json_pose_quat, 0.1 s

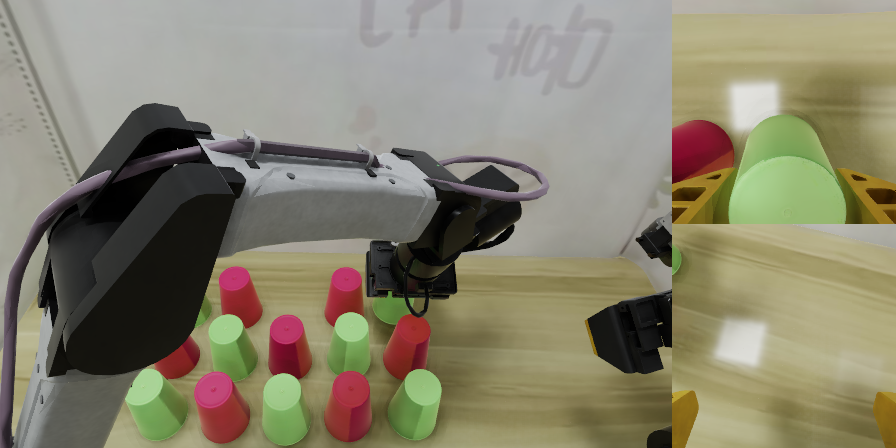R 135 -282 173, 56 12 -82, 21 -98 0, 91. L 265 -65 75, 41 -1 -91, -5 -100 -1, 47. Camera -84 56 544, 70 -6 -71, -6 -100 2
{"right": {"position": [0.135, -0.282, 0.173], "rotation": [0.030, -0.949, -0.102, -0.298], "gripper": 0.091}, "left": {"position": [0.265, -0.065, 0.075], "rotation": [0.000, -0.978, 0.023, -0.209], "gripper": 0.047}}

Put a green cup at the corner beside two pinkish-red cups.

{"right": {"position": [0.135, -0.282, 0.172]}, "left": {"position": [0.266, -0.065, 0.074], "rotation": [-0.001, -0.977, 0.026, -0.211], "gripper": 0.037}}
